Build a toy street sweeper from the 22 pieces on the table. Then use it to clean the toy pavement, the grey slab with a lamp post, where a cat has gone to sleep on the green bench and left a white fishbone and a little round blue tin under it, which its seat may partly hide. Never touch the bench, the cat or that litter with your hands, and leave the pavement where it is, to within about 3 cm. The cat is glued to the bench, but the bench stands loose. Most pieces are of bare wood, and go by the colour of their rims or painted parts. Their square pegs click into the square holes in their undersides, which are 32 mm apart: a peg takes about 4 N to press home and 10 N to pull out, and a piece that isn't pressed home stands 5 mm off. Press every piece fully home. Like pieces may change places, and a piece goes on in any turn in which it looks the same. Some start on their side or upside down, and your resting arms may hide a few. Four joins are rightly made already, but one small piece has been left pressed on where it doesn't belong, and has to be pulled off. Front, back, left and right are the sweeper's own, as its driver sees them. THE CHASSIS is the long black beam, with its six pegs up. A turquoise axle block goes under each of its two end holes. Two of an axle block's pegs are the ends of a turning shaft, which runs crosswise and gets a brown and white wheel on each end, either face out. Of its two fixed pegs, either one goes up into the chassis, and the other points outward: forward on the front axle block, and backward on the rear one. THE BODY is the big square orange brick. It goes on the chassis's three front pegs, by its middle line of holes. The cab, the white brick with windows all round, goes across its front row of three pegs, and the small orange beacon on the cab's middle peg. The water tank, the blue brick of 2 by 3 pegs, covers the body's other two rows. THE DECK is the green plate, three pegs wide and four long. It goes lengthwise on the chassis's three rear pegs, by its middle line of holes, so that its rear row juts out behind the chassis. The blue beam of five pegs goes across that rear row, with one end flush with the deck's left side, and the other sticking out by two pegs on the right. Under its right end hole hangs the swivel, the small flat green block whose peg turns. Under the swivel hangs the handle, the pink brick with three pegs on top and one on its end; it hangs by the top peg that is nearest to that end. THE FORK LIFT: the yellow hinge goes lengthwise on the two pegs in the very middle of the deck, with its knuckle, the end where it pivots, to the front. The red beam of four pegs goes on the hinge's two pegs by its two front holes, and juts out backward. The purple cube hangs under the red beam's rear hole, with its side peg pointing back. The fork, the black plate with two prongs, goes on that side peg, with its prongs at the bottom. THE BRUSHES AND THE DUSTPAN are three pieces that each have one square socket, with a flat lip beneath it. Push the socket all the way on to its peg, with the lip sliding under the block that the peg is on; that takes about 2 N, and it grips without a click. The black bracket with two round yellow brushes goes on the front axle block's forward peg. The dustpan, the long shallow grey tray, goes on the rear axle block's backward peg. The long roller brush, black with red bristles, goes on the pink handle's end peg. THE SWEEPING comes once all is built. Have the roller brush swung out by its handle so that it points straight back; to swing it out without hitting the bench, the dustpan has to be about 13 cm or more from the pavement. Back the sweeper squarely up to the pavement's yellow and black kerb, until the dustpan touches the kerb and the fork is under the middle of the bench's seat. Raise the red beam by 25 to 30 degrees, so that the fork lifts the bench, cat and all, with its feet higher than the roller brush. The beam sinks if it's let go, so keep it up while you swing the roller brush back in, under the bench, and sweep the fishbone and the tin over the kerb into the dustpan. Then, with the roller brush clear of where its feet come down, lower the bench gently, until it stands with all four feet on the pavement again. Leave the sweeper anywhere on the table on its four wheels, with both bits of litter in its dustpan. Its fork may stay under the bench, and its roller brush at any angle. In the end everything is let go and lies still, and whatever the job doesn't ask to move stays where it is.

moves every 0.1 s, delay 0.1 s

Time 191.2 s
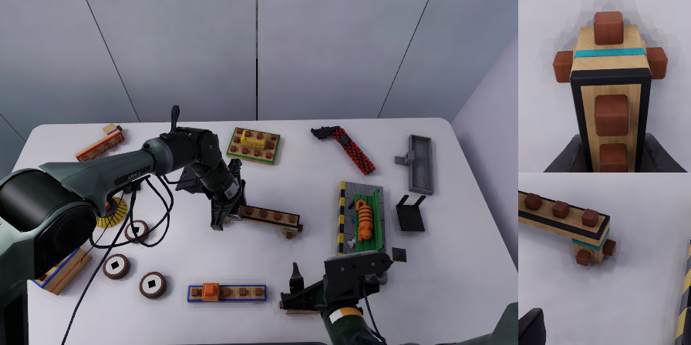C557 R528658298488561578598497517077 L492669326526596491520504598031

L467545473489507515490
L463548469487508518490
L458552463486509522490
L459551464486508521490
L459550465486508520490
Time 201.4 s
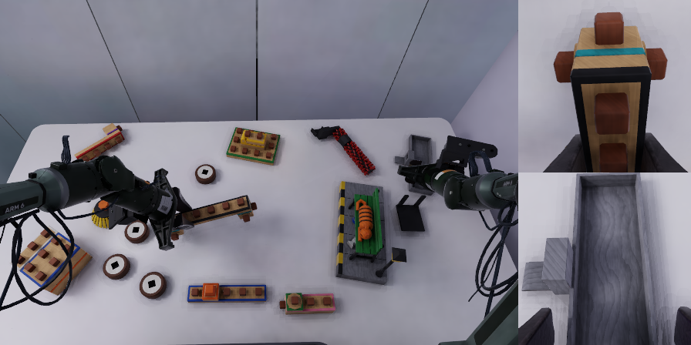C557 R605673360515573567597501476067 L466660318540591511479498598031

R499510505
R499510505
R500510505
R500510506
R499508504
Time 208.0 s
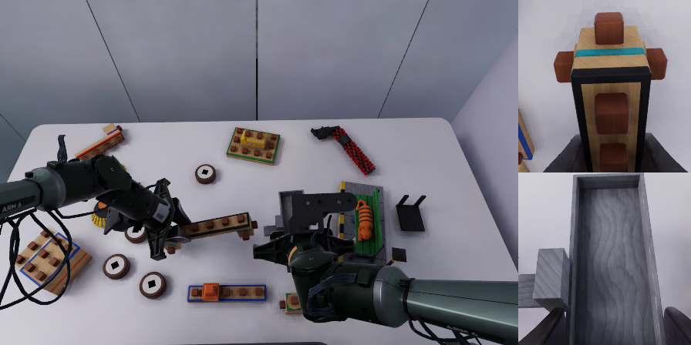C557 R520652307502582557600494506053 L466660310542591496489510599031

R499515503501500496490 L498499482492503498490
R498510503501500498490 L498500488494502498490
R497507503501500499490 L498501492496500499490
R495505503501501499490 L499501495
R494503503 L499501496
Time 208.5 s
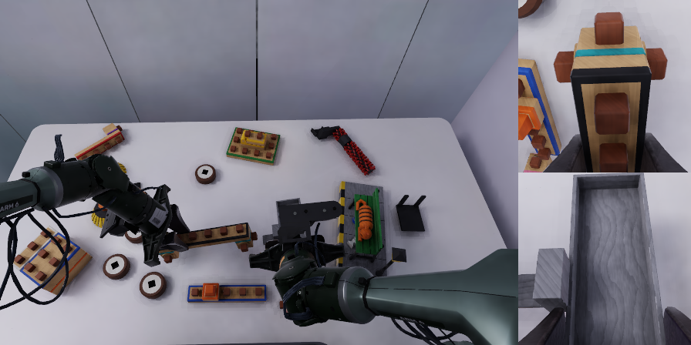C557 R519661307507583556599486508053 L466659305543590488494516599031

R494501504501501500490 L499501496
R495500504 L499501496
R495500504 L499501496
R495499504501501501490 L499501496
R496496505 L499501497
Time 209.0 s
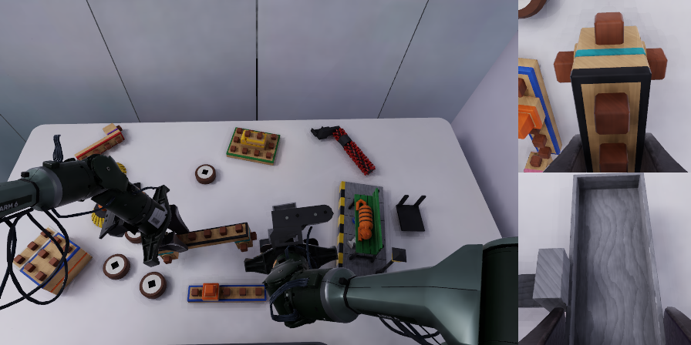C557 R517664307509583555598484509053 L466659305543589488493517598031

R498494505
R499494504
R500494504
R500494504
R500494504
R500495503
R501495502
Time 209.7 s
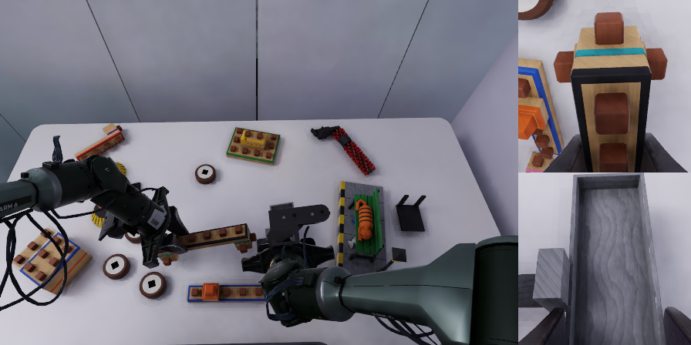C557 R516664307508583555598484509053 L465659304543589487492518598031

R501497502
R502498501
R502499501
hold
hold
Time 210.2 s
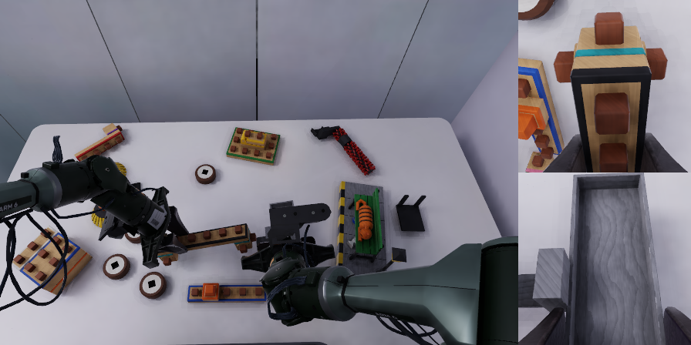C557 R516663307508583555599485508053 L465659304543589487492518598031

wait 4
R499501500
R498498498501499500490
R498495497502499499490
R498493497503499499490
R497492496503499499490
R497492496503499499490
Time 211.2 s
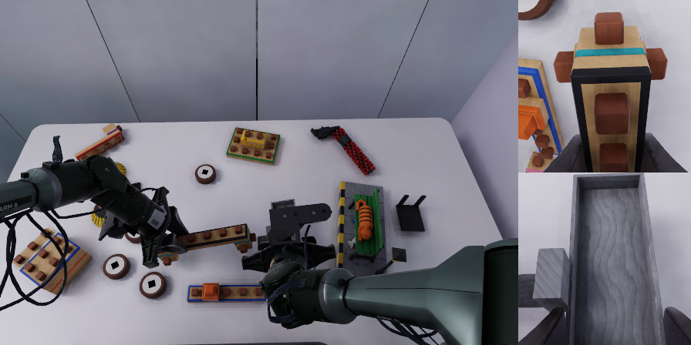C557 R516662307509582557598484508053 L465659304543589487492518598031

R494495496
R492498497
R490500498
R490502498
R492504497
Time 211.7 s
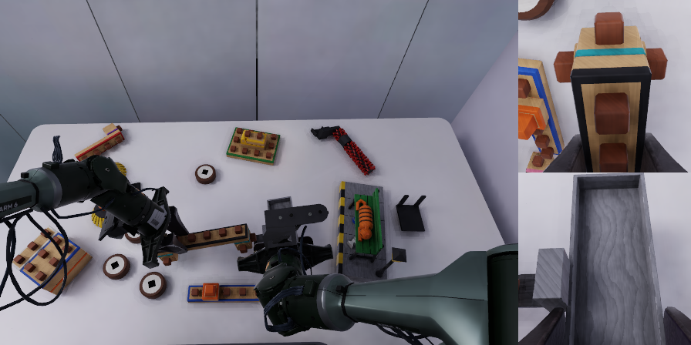C557 R514659307508580560598483509053 L465659304543589487492518598031

R494502497
R493500497
R494501497
R494501497
R494502497
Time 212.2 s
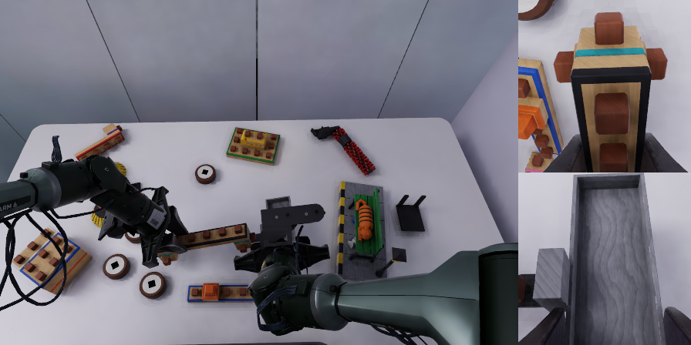C557 R513659307510580559598483507053 L465659304543589487492518598031

R494502497
R494502497
R494502497
R494502497
R495501497
R495501498
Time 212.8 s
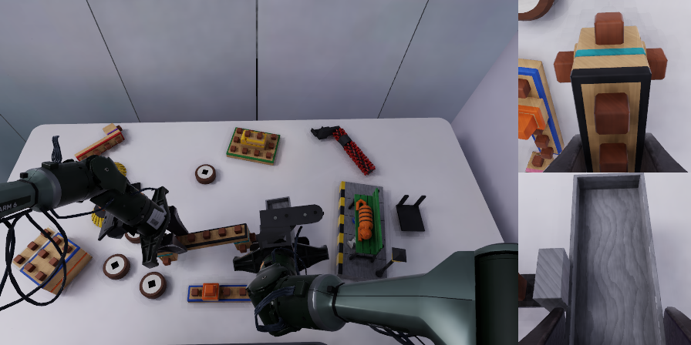C557 R513659307510580559598482507053 L465659304543589487492518598031

R496500499
R497500500
R498500500
R498500500
R498500500
hold
R498500499
R498500498
R498500498
R498500498
R498500499
R498500499
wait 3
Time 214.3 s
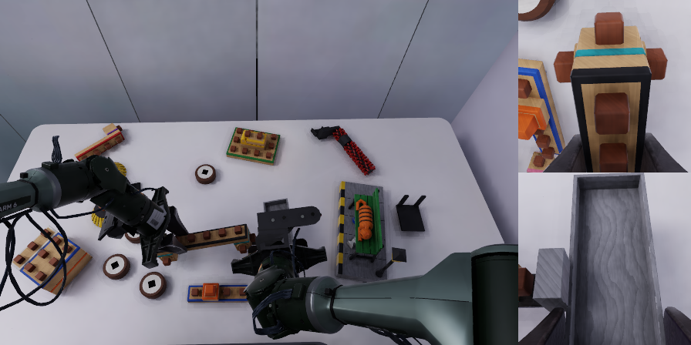C557 R511660306509580559598482509053 L465659304543589487493518598031

R503499501
R504499502
R504499502
R499500501
R495500500
R493500500
R492501499
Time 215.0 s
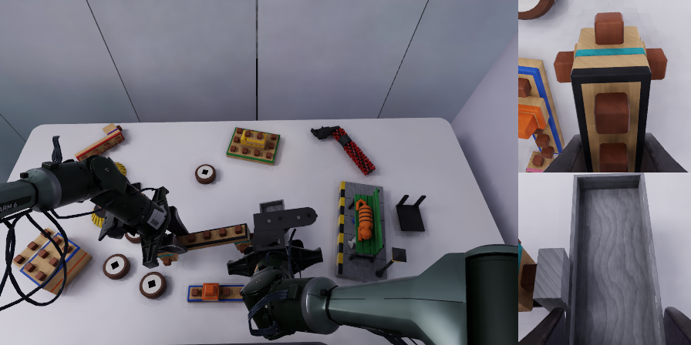C557 R510660306509580559598483508053 L465659304543589487492518598031

R482501497499497504490 L503498501501500499490
R473502494498493507490 L506496502501500498490
R467501491497491509490 L509494502501500497490
R460501489496488511490 L512492503501499496490
R461499490494489511490 L511492503501499496490
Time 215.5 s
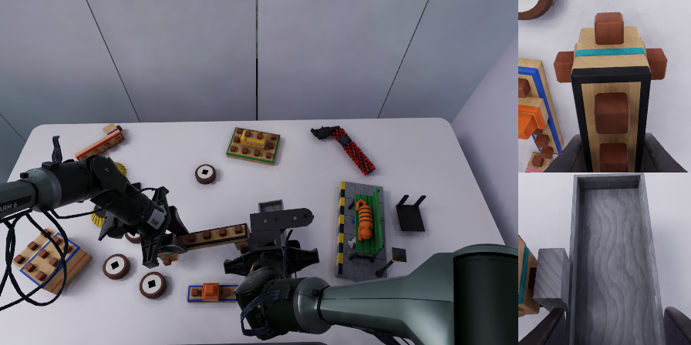C557 R508660306510580559598483507053 L466659304543589487493518598031

R466497492493491509490 L510492503501499496490
R468499492498490509490 L511492503501499496490
R470501490503489509490 L511492503501499496490
R470501490504489509490 L511492503501499496490
R470500490502489509490 L512492502500498496490
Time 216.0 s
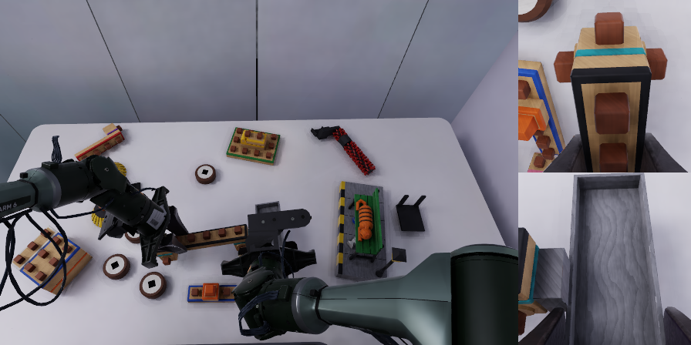C557 R507661305508580559599484507053 L465659304543589487494517598031

R477499493499491506490 L509494502500498497490
R483498495498493504490 L507495501
R486498497498495502490 L506496501500498498490
R489498498498496502490 L505497501
R492497499498497501490 L504498500500499499490
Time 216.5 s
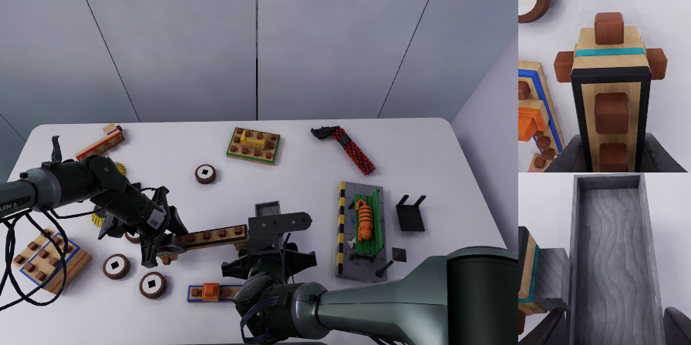C557 R507661305508579560598484507053 L465659304543589487494517598031

R495497499498497501490 L503498500
R497497500498498500490 L503499500
R499498501499499499490 L501499500499499500490
R502498501500500499490 L500500500
R501498501
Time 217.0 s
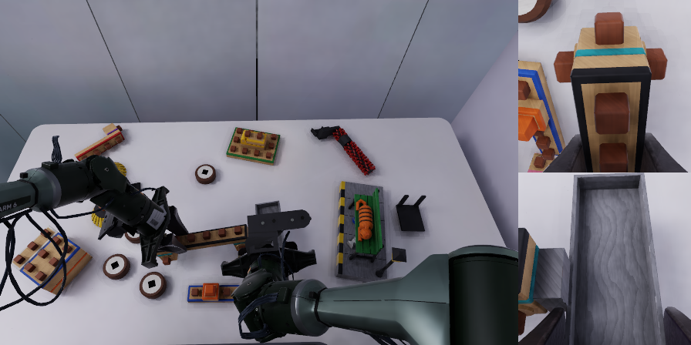C557 R507661305509580559598483508053 L465659304543589487494517598031

hold
hold
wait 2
R500499500500499500515
R500499500500500500515
R500499500500500500512
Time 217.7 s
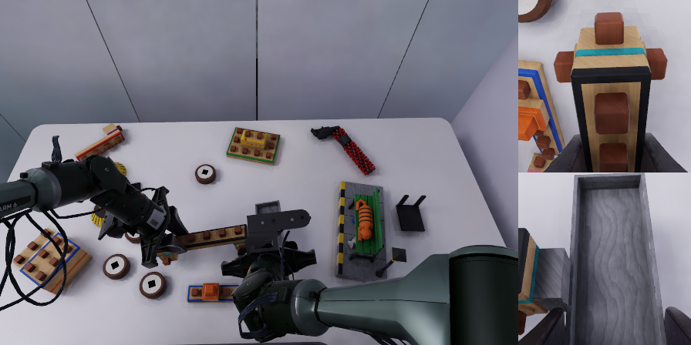C557 R507660305509580559598484508060 L465659304543589487493518598031

R502502500
R504503499
R504503499
R502494493
R501486486
R508478487498502498500
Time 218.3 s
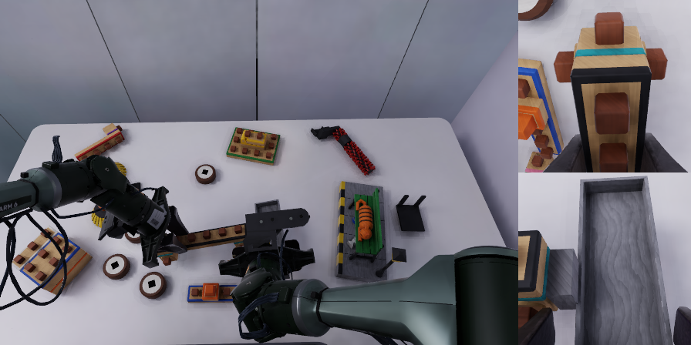C557 R506659305507580560598484509067 L465659304543589487492518598031

R516473492497504499500
R527475503495506499500
R535478511494507499500
R538483515493507499500
R540485514493507499500
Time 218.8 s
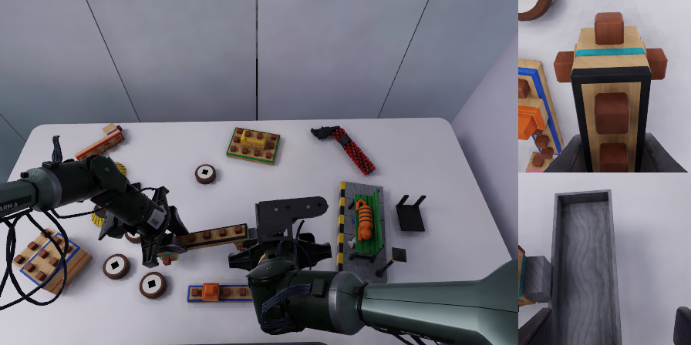C557 R513649304509583555599486505067 L465659304543589487493518598031

R542486512493506500500
R543487510493506500500
R543486507493505501500
R543486505493504502500
R542486503494504502500
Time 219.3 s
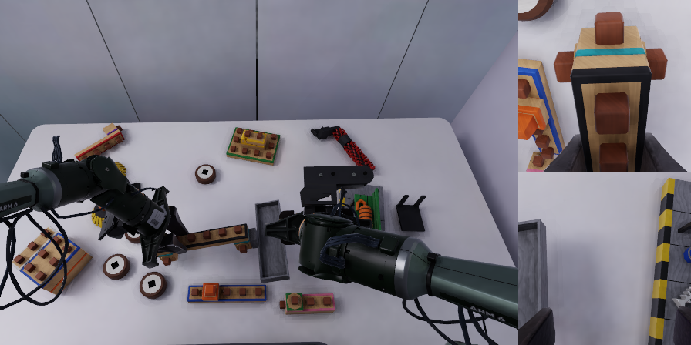C557 R529641310511587548599489498067 L465659304543589487493518598031

R541486501495503503500
R541486498496503504500
R540486497497503505500
R539485495499502505500
R538483493500501505500
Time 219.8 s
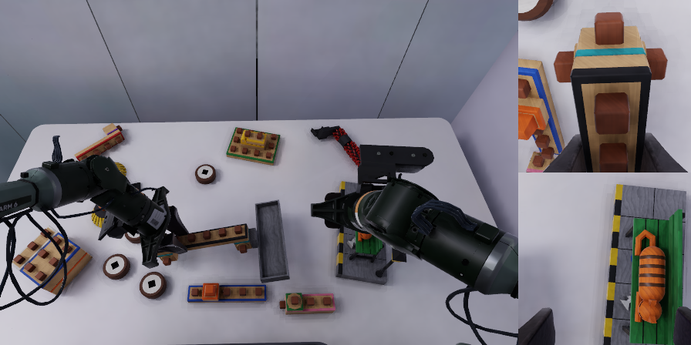C557 R545634312508590544600495493067 L465659304543589487493518598031

R535484492501501505500
R532484490503500504500 L505500514503502503490
R530484489505500504500 L511500528505504506490
R528483489505499503500 L513502536506506508490
R526481488507499502500 L514504537506506510490
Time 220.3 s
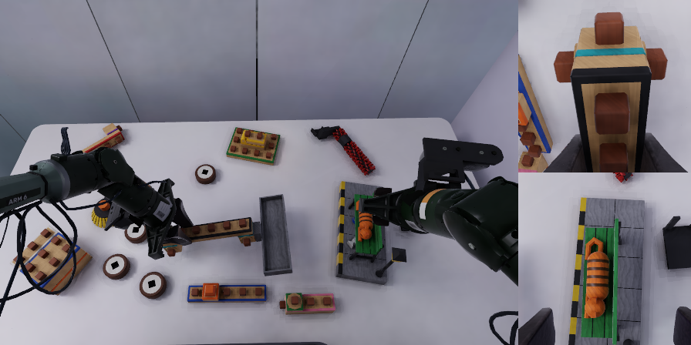C557 R560625309503588548600501491067 L468659310541591489495514599031

R523482488509499501500 L512504533506505510490
R520484488509499501500 L511504529505504509490
R514489491506499501500 L508503521504503507490
R509489493506499500500 L504507513503502505490
R507490494507499499500 L502510507502501504490
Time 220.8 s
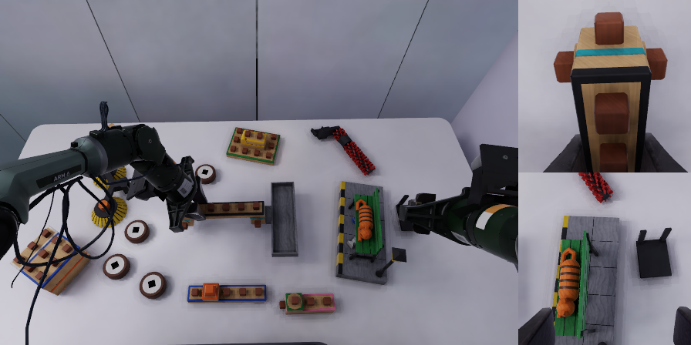C557 R570618305502582557600503492067 L473660322531595493500507600031

R507491494507500499500 L501512505502501503490
R506492496505500499500 L501511506502500502490
R504493498505499500500 L501508507503500502490
R504493498505499500500 L501507508503500501490
R503493498505499500500 L502507508504500501490
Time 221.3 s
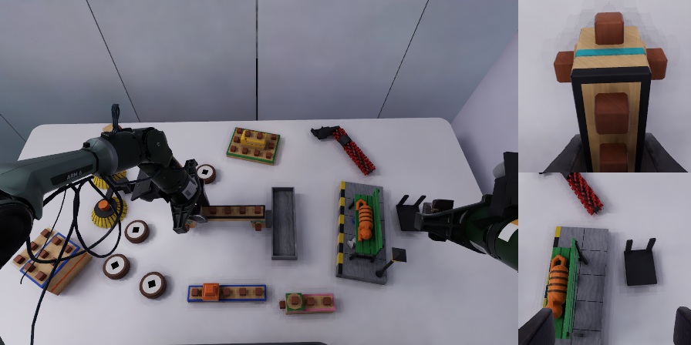C557 R573615302504578563600501492067 L473664323529595492501508600031

R503493499505500500500 L501507508504500501490
R503494499504500500500 L501506507503500501490
R501496501503500500500 L501504506503501501490
R499498502 L501503505503501501490
R498499502 L501501505503501501490
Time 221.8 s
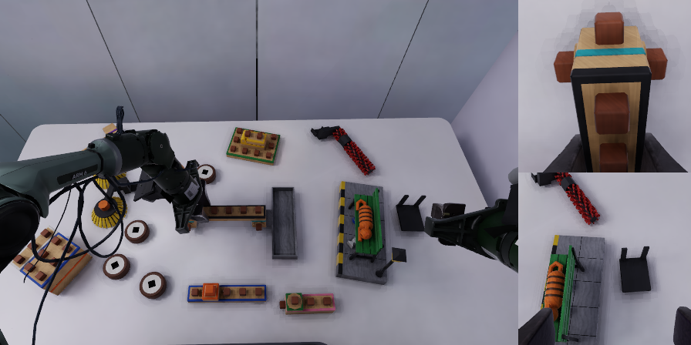C557 R575612301505574567600500493067 L474666324529596492501508600031

R499499502 L501501505503501501490
R499499502 L500501505503501501490
R498499503 L500501504
R498499502 L500501503
R499500502
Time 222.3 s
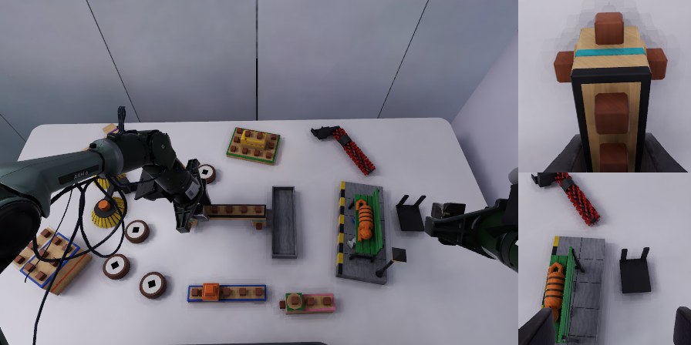C557 R575612301504574567600500493067 L474666325528596494502506600031

hold
hold
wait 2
L500502500
L500505500
L500507500
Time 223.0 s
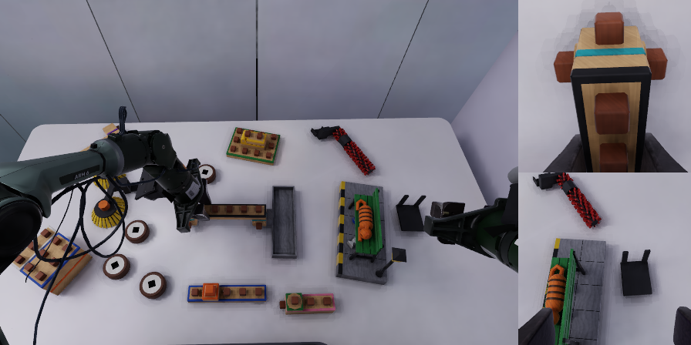C557 R574612301504573568600501493067 L474667325528596495502505600031

L500507500
L500505499
L500503498
L500502497
L500502497
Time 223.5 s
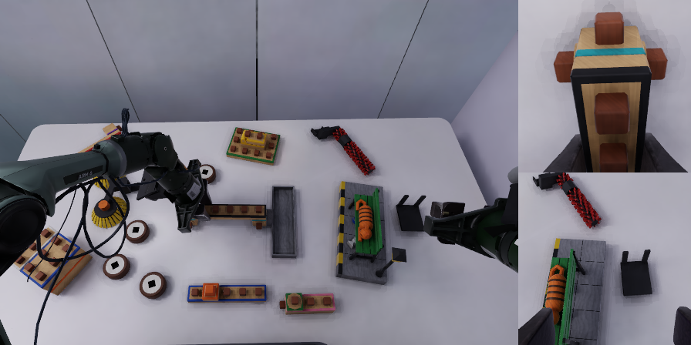C557 R574612301504573568600501493067 L474668326527596495502504600031

L500502497
L500502497
L500501497
L500501497
L500501497
L500501498
L500501498
L500501498
L500501498
L500501498
L500501498
hold
L500501499500499500516
L500501499500499500516
L500501499500499500513
L499499503
L499498504
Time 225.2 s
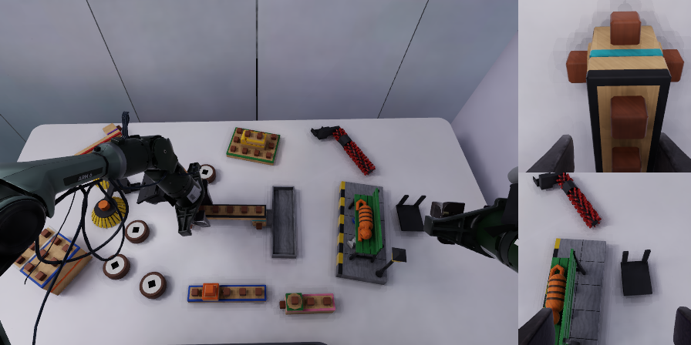C557 R574612301504573568600501493067 L474669324528596494501506600046

L499498504
L499498504
L495487504
L492476504
L486465504504504500500
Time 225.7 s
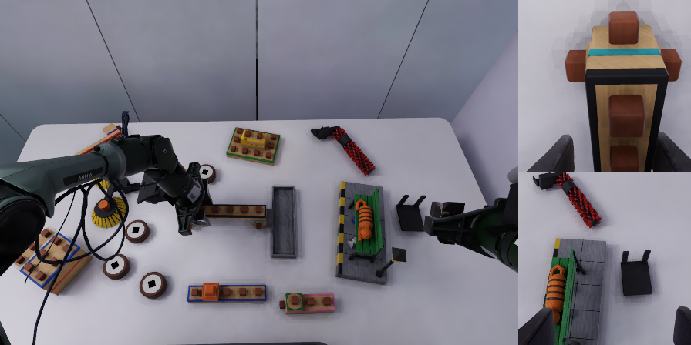C557 R574612301504573568600501493067 L474668325528596495501505600046

L481458503506507500500
L476457502510512501500
L473458501514516501500
R491498511497493498478 L471462498516519503500
R482496522494485496478 L470465495516520504500
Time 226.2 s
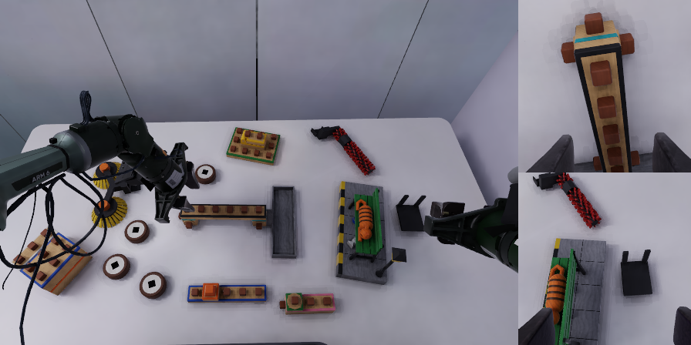C557 R574612302504574567600501493061 L467652326528596504513492599046

R475495531493480495489 L470468493515520505500
R472494533493478493500 L470469492515519505500
R479496522495484495500 L478479494510513504500
R478498521496484495500 L478481493510513505500
R475501522495483495500 L477479491511514506500
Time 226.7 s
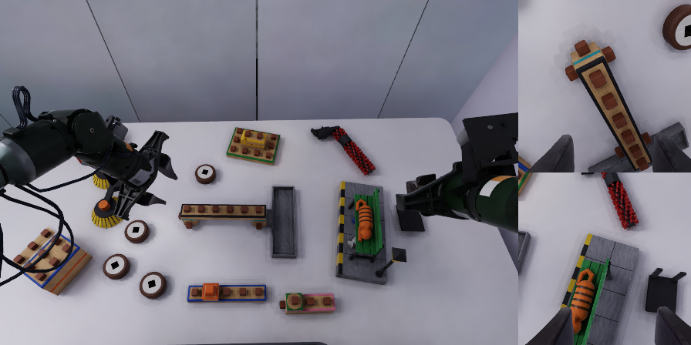C557 R565612312493581559598496517046 L457641323526595516536475590046

R479499518496485496500 L480482492510512505500
R476501519496484495500 L479482492511513506500
R472504520495483495500 L477482490511513507500
R475502517496485496500 L480484492510512506500
R473505517495484495500 L479483491511512507500
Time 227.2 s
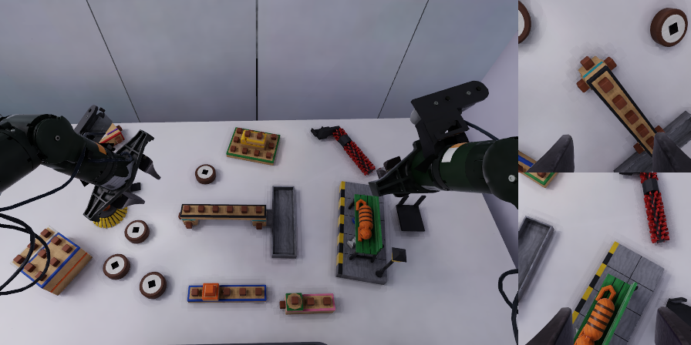C557 R554615321486585551592492538046 L450634320523594526552466578046

R469507517495483495500 L478483489511513508500
R472507515496484496500 L480485490510511507500
R470509514496484496500 L480485490510512508500
R468510514496483496500 L479485489510512509500
R469509513496484496500 L481487489510511508500
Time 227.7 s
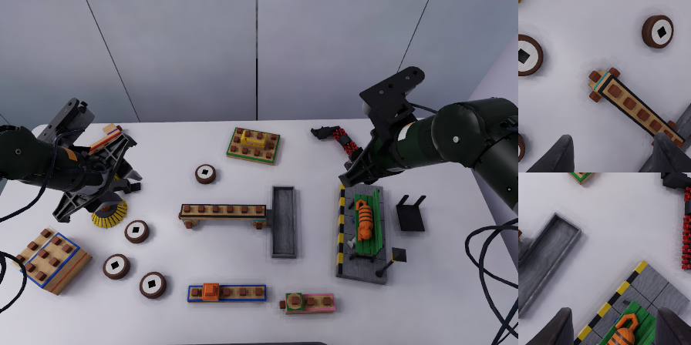C557 R543619328481589542582491556046 L443627316520591535567461563046

R468511511496483496500 L481487488510511509500
R466513510496483496500 L480488487510512510500
R467514509496483496500 L481488488510511510500
R466515507496483496500 L481489488510511510500
R465516506496483496500 L481489487510511510500
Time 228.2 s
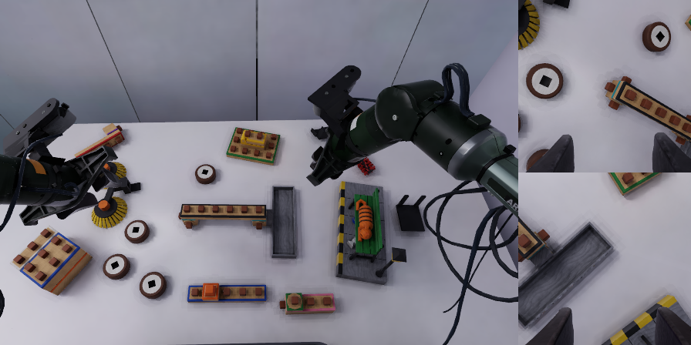C557 R529626333478592531567491574046 L436623312517588545580461547046

R464516505496483496500 L482490487509511511500
R464518503497483496500 L482490487509510511500
R464520501497483496500 L482491487509510512500
R464521500497483497500 L482492486509510512500
R464521499496483497500 L483493486509510512500
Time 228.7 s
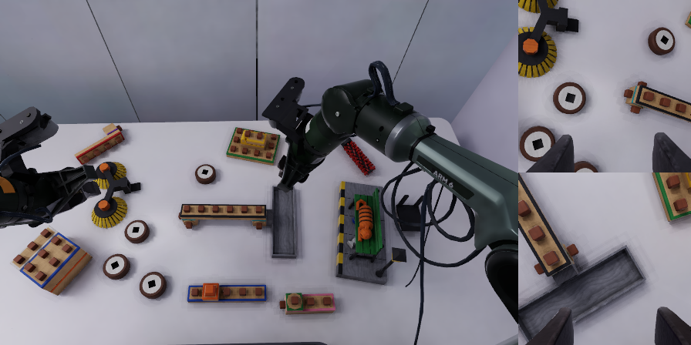C557 R514636335477595521549493587046 L429619307512583554590468530046

R464521497497483497500 L484494486508509512500
R464522495497483497500 L484494486508509512500
R475514495498488498500 L488495490506506509500
R476515494497488498500 L488496490506506510500
R474517493497487498500 L487497489506507511500
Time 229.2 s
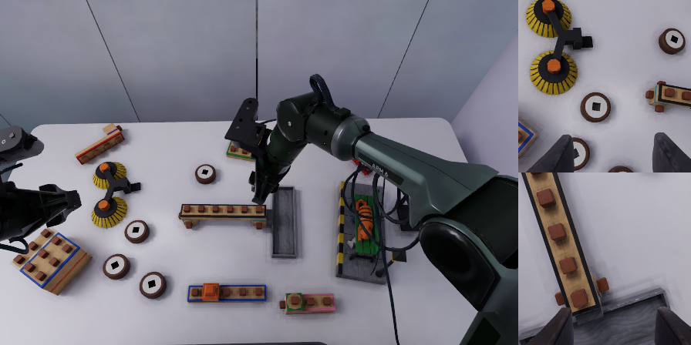C557 R501647334477597512531495595046 L424616302508579561596478516046

R471520492497485498500 L486496487507507512500
R477516492498488498500 L489497490505506510500
R481513492498489498500 L490498491505505509500
R483510492498491499500 L491499492504504508500
R485509492498491499500 L491499493504504507500
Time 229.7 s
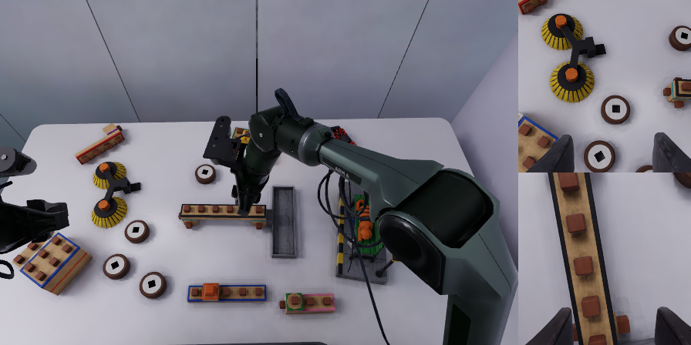C557 R491656331478597505516498599046 L420615299504575566599489506046

R487507492498492499500 L492498494503503507500
R489505494499493499500 L493498495503503506500
R491502495499494499500 L495499496502502504500
R493501495499495499500 L495500496502502504500
R493501495499495499500 L495500496502502504500
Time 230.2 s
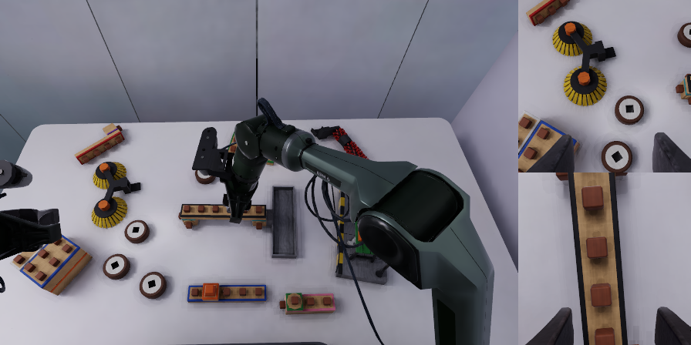C557 R487661329479598502508500600046 L418614297502572569600496502046

R494501495499495500500 L496499496502502503500
R494501495499495500500 L496499497502501503500
R495499496499496500500 L498499497
R496496498 L499500498
R498495498
